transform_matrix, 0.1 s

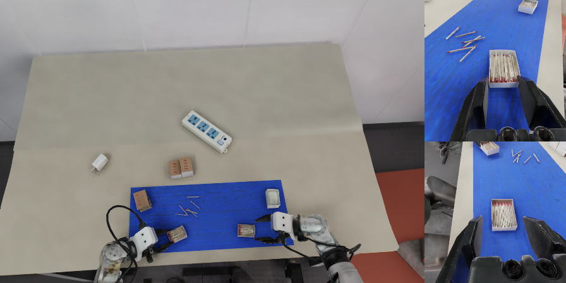R 253 -122 40, 4 87 -49, 100 -5 -1, 46. L 234 136 23, 36 -81 -47, -91 -42 1, 32. Camera 60 19 1020, 44 -1 -90, 0 -100 1
right matrix: 0.027 0.999 0.036 0.253 0.492 -0.045 0.869 -0.122 0.870 -0.006 -0.493 0.040; gripper: 0.046
left matrix: 0.204 -0.909 0.363 0.234 -0.419 -0.416 -0.807 0.136 0.885 0.012 -0.466 0.023; gripper: 0.032

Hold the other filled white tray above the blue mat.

right matrix: 0.034 0.999 0.041 0.254 0.472 -0.052 0.880 -0.132 0.881 -0.010 -0.473 0.037; gripper: 0.048
left matrix: 0.211 -0.903 0.374 0.233 -0.425 -0.429 -0.797 0.138 0.880 0.010 -0.474 0.020; gripper: 0.030
